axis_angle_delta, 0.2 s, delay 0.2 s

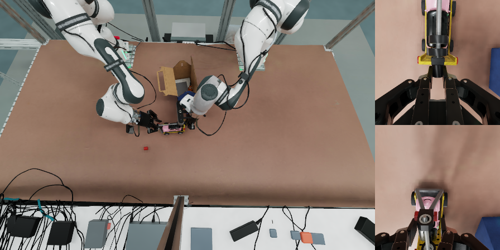R 561 -138 99, -7 53 -84, -99 -12 0, 40. L 547 27 102, 2 -25 -97, -99 -13 1, 20. Camera 839 28 932, -32 0 -95, -2 100 1

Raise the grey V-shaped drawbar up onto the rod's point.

right position: 0.3 0.2 0.1; rotation: 0.87 0.25 -0.42 0.6
left position: -0.2 0.4 0.0; rotation: 0.93 0.36 0.03 0.5; gripper: 0.0
